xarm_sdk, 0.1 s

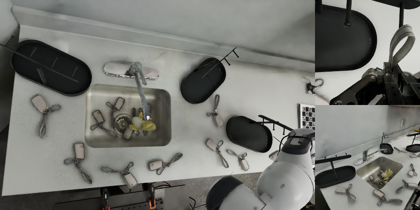R 345 -733 317, 14 -45 -88, -28 -87 40, 9. Camera 441 204 1018, 15 -36 -92, -4 -93 36
arm.set_servo_cartesian([345.2, -733.4, 317.0, 155.6, -14.2, -11.4])
arm.set_gripper_position(88)

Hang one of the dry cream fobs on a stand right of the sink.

arm.set_servo_cartesian([345.9, -737.1, 314.0, 155.5, -14.0, -11.4])
arm.set_gripper_position(0)
